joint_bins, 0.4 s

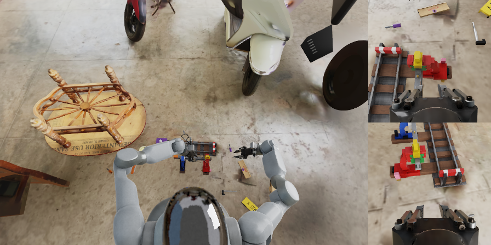R joints -21 46 -17 41 5 14 -69, 502 -348 151, 10 56 -82, 99 -17 0, 31. L joints -8 -70 79 -68 -44 22 32, 466 -64 167, -1 -46 -89, -100 1 0, 29. Camera 46 17 1541, 47 1 -88, 0 -100 -1

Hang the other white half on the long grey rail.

128 128 128 128 128 128 128 83 127 151 132 104 130 131 120 133
